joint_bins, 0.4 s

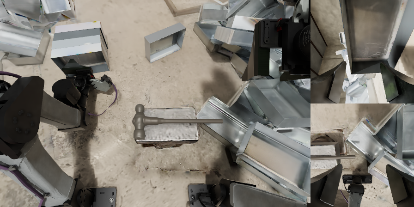R joints -11 85 109 -87 -4 -9, 273 -266 302, 45 -1 -89, -2 -100 0, 87. L joints 8 119 35 80 6 90, 473 304 97, 100 4 -7, -7 0 -100, 67. Camera 78 1 559, 44 -3 -90, -2 -100 2

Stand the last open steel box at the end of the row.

128 128 128 128 128 128 255 98 93 129 79 98 123 214
